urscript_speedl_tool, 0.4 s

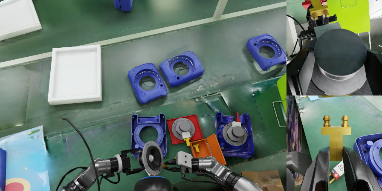R 89 938 126, -91 41 3, 9 13 99, 13. L -3 867 140, 91 35 22, -16 -19 97, 52. Camera 1167, 0 91 42, 100 0 0

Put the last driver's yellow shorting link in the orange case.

speedl(in_tool([-0.002, 0.000, -0.001, 0.00, 0.00, 0.00]), a=5) # right
rq_move(255) # right
speedl(in_tool([-0.001, 0.001, 0.001, 0.00, 0.00, 0.00]), a=5) # left
rq_move(222) # left
